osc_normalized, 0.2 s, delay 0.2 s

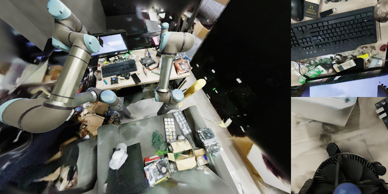R 716 -245 74, 0 0 -100, 1 100 0, 82. L 368 376 412, 48 1 -88, -2 100 0, 87. Camera -294 -4 874, 39 -2 -92, -2 -100 1

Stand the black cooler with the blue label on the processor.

[0.014, 0.058, 0.040, 0.000, 0.000, 0.000, 0.05, 0.000, 0.000, 0.000, 0.000, 0.000, 0.000, -0.99]
